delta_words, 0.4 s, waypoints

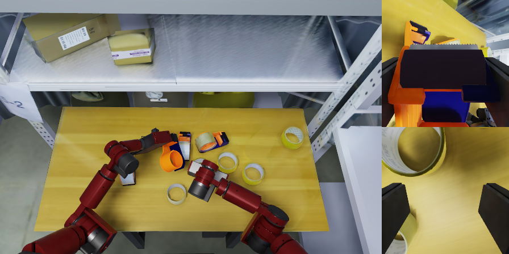R 91 1214 424, 3 98 18, 93 4 -36, 62. L -65 1112 551, 64 64 44, 70 -71 1, 58. Camera 1307, 2 88 48, 100 -2 0

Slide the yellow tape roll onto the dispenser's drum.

R right 15 up 1 away 53 cw 8 tipright 3 close 38 L right 0 close 12
